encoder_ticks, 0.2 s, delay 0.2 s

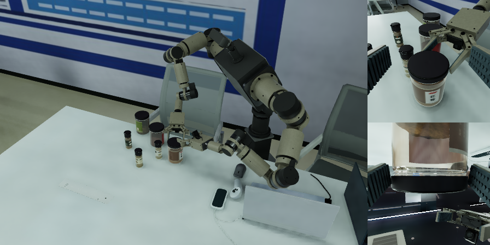R joints 21 105 119 74 132 44 -21, 436 79 106, 38 86 -34, -91 40 0, 73. L joints 4 50 124 108 85 55 25, 421 166 193, 32 -90 -29, -94 -34 0, 75. Camera 927 1531 1276, -29 -77 -56, -94 35 0
2291,3238,3407,2888,3555,2543,1804,73,2092,2614,3461,3272,3010,2676,2330,75

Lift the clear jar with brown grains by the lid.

2297,3237,3409,2893,3557,2542,1804,33,2092,2614,3461,3272,3010,2676,2330,75
